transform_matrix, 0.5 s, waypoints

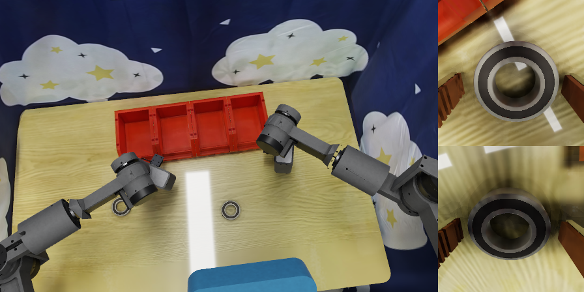R 451 -194 20, -4 -12 -99, 97 -24 -1, 68. L 437 181 19, 14 -9 -99, -51 -86 0, 68. Camera 145 35 1051, 33 -4 -94, -12 -99 0
right matrix: 0.240 0.970 -0.037 0.451 0.962 -0.242 -0.124 -0.194 -0.129 -0.005 -0.992 0.020; gripper: 0.068
left matrix: 0.851 -0.506 0.145 0.437 -0.498 -0.863 -0.087 0.181 0.169 0.002 -0.986 0.019; gripper: 0.068

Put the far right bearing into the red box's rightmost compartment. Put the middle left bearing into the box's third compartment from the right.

right matrix: 0.239 0.970 -0.036 0.451 0.961 -0.242 -0.131 -0.194 -0.136 -0.003 -0.991 0.016
left matrix: 0.850 -0.506 0.145 0.438 -0.499 -0.862 -0.087 0.179 0.169 0.002 -0.986 0.017
